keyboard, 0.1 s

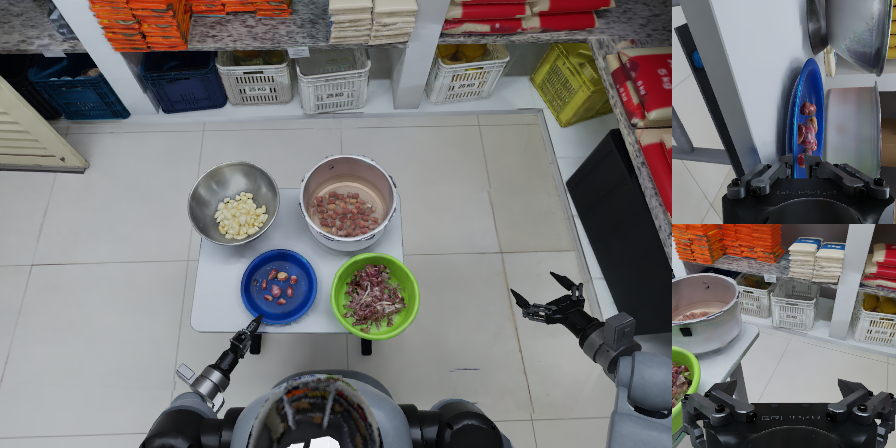R 450 934 253, -31 57 76, 93 0 38, 102. L -200 1197 214, 48 28 83, 14 -96 24, 13. Camera 1344, 1 92 38, 100 -1 0

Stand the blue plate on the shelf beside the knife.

L> x2
